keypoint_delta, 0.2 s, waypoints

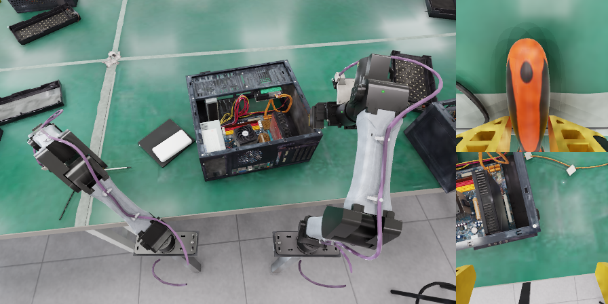R 280 574 434, 0 89 46, 100 1 0, 93. L -557 855 426, 0 100 0, -10 0 100, 25. Camera 876, -2 86 51, 100 3 0

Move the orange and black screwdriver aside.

R500500500 L499497500508500474503499523
